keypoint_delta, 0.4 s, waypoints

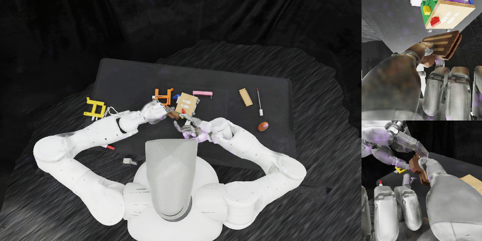R -20 1035 327, -80 -21 56, 58 -54 62, 32, tips -46 -75 199, -44 -114 199, -24 -78 98, -3 -82 92, 18 -87 80. L -65 1057 371, 47 81 36, 58 -59 56, 10, tips -40 84 192, -41 101 193, -25 75 101, -5 78 96, 15 80 86. Camera 1288, -1 96 30, 100 1 0

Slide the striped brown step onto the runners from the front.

R504459513496502497502498502t500500500i500501500r500500500 L496496511499508483513495491t500500500l500500500
